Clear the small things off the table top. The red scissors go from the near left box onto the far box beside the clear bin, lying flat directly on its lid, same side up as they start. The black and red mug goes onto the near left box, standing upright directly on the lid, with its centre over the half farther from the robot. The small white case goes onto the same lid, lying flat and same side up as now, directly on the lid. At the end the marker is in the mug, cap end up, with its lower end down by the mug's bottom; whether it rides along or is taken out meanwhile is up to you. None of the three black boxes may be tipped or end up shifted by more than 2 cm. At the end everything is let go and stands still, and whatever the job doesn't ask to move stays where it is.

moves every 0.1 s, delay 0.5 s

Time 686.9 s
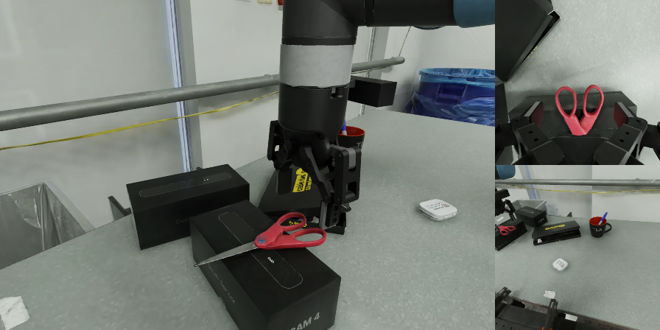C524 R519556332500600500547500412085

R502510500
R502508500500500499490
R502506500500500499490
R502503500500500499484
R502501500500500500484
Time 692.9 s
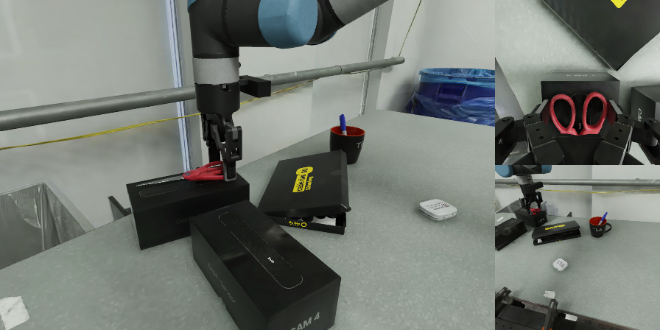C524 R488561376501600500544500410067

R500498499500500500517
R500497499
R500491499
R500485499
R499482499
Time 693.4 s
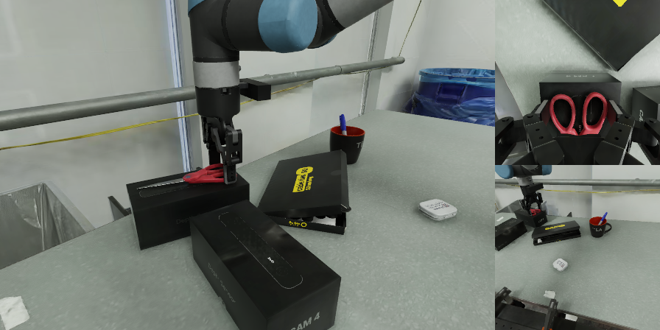C524 R489562375501600500544500410083

R499477500500500501487
R498473500500500501487
R498474500500500501487
R498479500
R498483501
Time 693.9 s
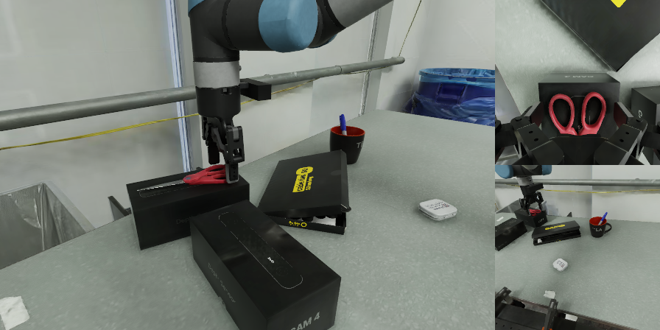C524 R489560375501600500544499410085

R498487501
R498490501
R498491501
R498492501
R498492501
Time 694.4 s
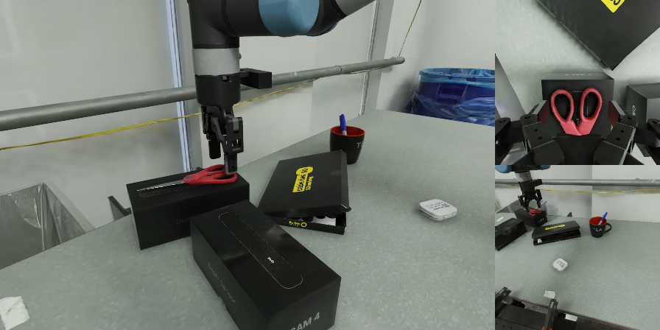C524 R489556375501600499544499410072

R498494501
R499496501
hold
hold
hold
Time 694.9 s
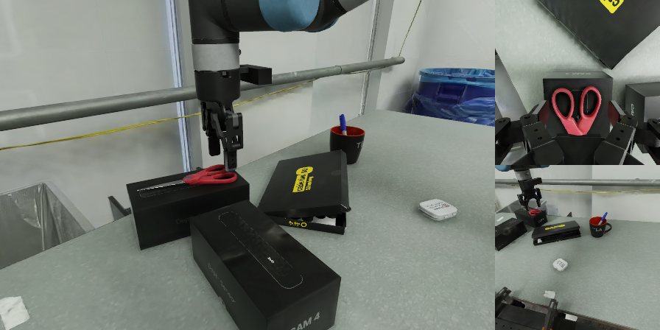C524 R489554375501600500544499410072

R501502500
R501502500
R501502500
R501502500
hold
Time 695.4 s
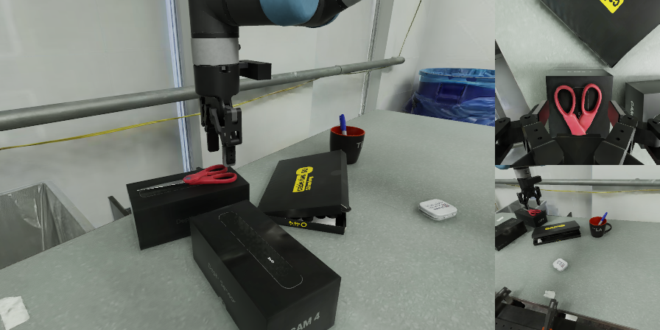C524 R489553375500600500544500410072

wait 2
R504501502
R514501507
R531500516
R551499524500501500500
R573498531
R594498534500502500500
R613500533500503500500
R628502527500504500500
R601502518501503500500
R608504510501503500500
R614506501501503500500
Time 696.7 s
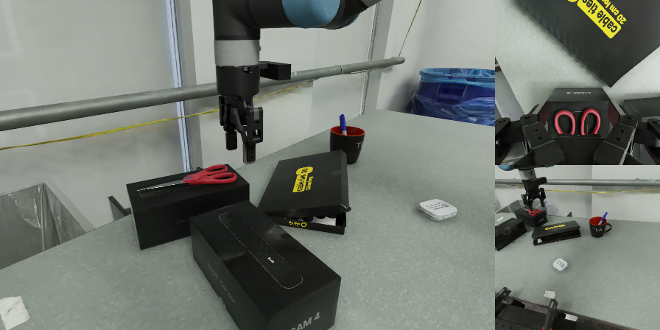C524 R506554383501600499543499410072

R625509492500503500500
R600507491
R601510482500503500500
R599512474
R600514466500503501500
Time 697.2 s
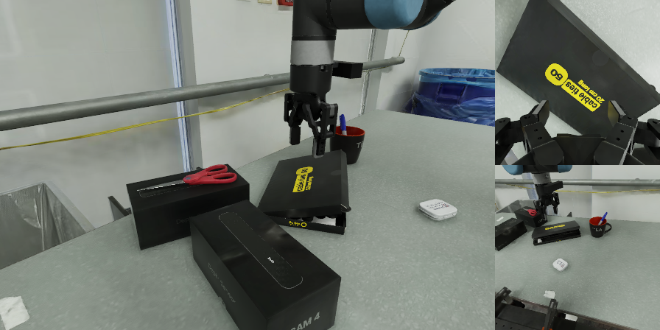C524 R536555388501600500541499409072

R596515461
R584515459500503501500
R568514463
R549510470
R531507480
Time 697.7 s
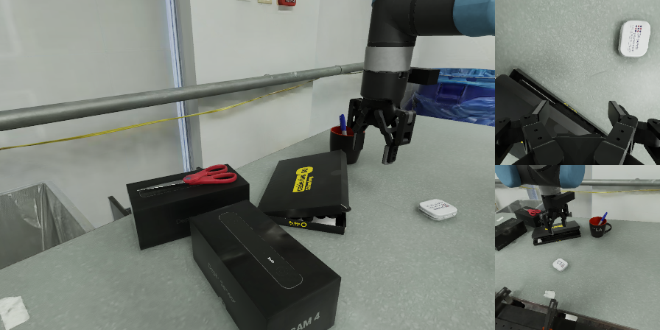C524 R569558383501600499538499407072

R517504488
R508502494
R503500497
hold
hold
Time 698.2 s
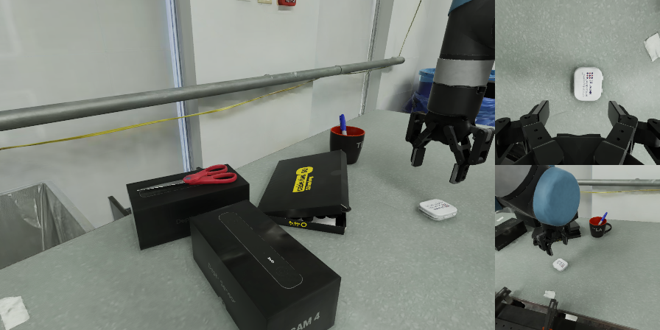C524 R591562372500600499536499407072

hold
hold
hold
hold
R500506501
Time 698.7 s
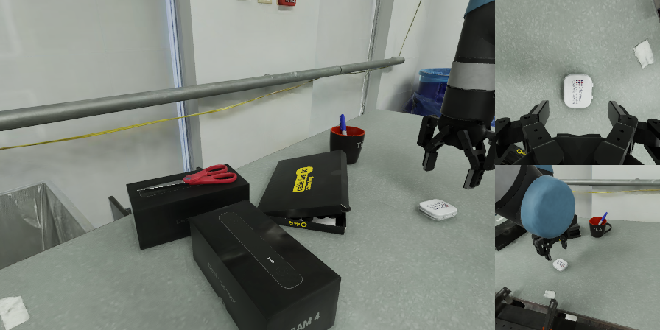C524 R593563371500600500536500407072

R500512501
R500518501
R500522501
R500525500
R500526500
R501523500
R501523499
R501523499
R501525499
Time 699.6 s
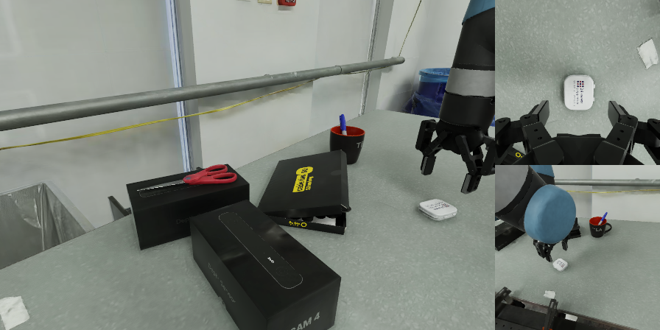C524 R593566371500600500536500407072

R501524499
R501522499
R501518499500500499490
R501515499500500499490
R501511499500500499484
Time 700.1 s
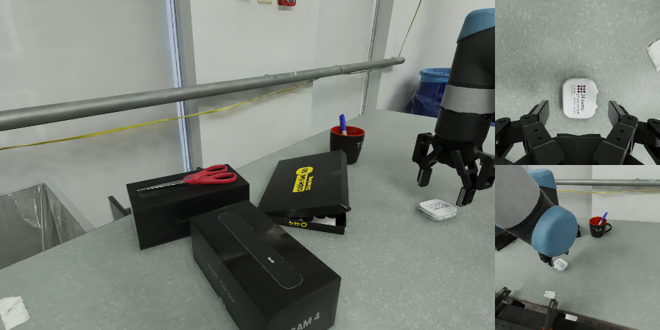C524 R593574372500600500536500407072

R501508499500500500484
R500505499500500500485
R500502498500500500489
R500501498500500500484
R501500498500500500487
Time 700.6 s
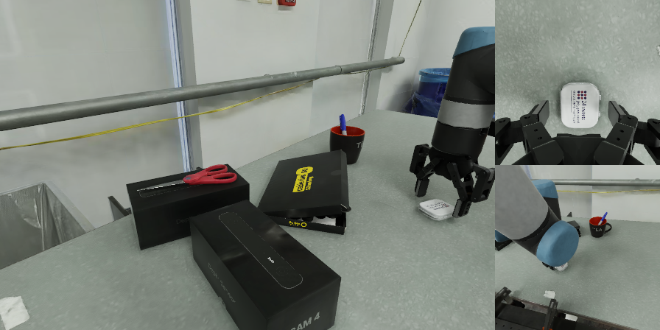C524 R593578372500600500535500407063

R501499499500500500460
R500498499500500500460
R500497499500500500460
R500495499499500500460
R500490499500500500460
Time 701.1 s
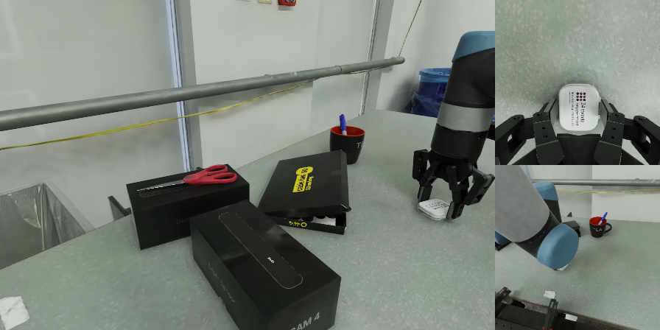C524 R593579372500600500535500407050

R500485500
R500480501
R500477501
R500475501
R500479501
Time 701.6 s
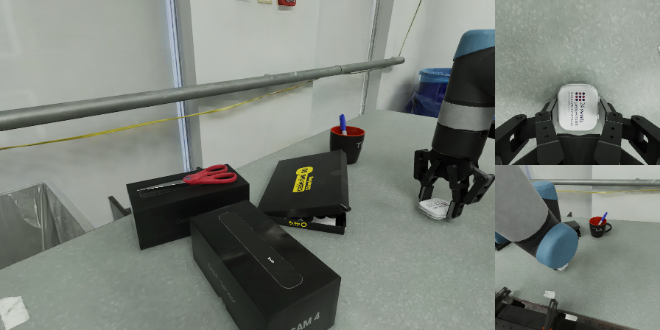C524 R593578371500600500535500407048

R500479501
R500478501
R500477502
R500476502
R500475502
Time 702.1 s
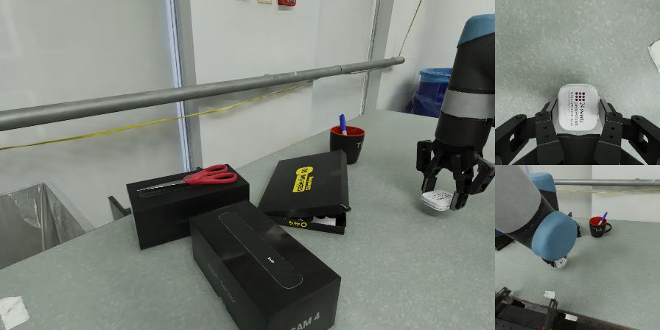C524 R593572371500600500535500407048

R500479502
R500485501
R500490501
R500494501
R500497502
